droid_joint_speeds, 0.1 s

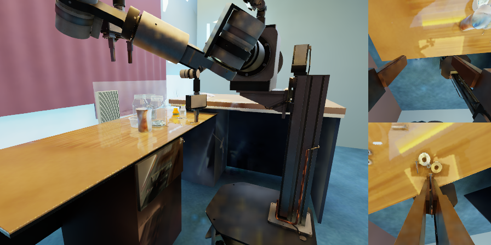R joints 4 98 -17 -83 96 73 111, 355 -80 24, 0 0 -100, -37 -93 0, 3. L joints -30 49 -10 -99 -119 115 -63, 422 452 362, 1 1 -100, -5 -100 -2, 74. Camera -160 1014 290, 47 -85 -23, -88 -48 0

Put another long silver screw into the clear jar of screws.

[0.01, 0.00, 0.01, -0.01, 0.00, 0.00, 0.01, 1.00, 0.00, 0.00, 0.00, 0.00, 0.00, 0.00, 0.00, 0.00]
